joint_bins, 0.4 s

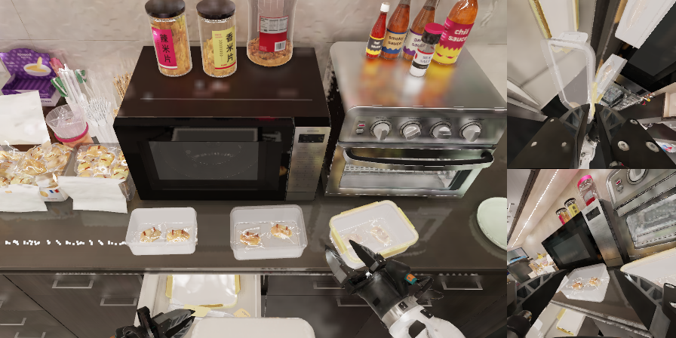R joints -147 -24 113 -132 82 -12 8, 396 -192 151, 85 53 -5, 45 -77 -45, 76. L joints 166 -31 -116 -135 -158 21 -2, 269 136 57, 63 -72 -28, 55 17 82, 7. Camera 0 3 854, 66 1 -75, 2 -100 1

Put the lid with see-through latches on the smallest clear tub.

172 138 65 126 111 108 114 255 116 89 113 135 150 178 116 0
